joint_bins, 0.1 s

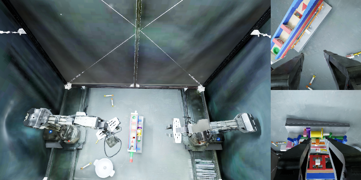R joints 4 -39 49 170 -52 8, 6 -210 174, 10 46 -88, -99 1 -11, 22. L joints -5 -16 10 2 70 50, -19 111 285, -2 -43 -90, -56 75 -35, 34. Camera -219 19 1244, 45 -2 -89, 1 -100 2

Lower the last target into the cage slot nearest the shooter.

128 128 128 128 128 128 87 139 129 131 112 132 148 133
